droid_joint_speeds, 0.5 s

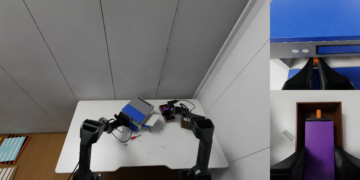R joints 2 127 -75 11 17 -21, 493 -267 34, 46 12 -88, 24 -97 0, 50. L joints -17 125 -52 30 -39 -12, 435 90 58, 65 -55 -53, -64 -76 0, 8. Camera -84 59 985, 67 -3 -74, -3 -100 2

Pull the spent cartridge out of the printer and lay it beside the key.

[0.00, 0.00, 0.00, 0.00, 0.00, 0.00, 0.60, 0.02, -0.04, 0.10, -0.01, -0.05, 0.03, 1.00]
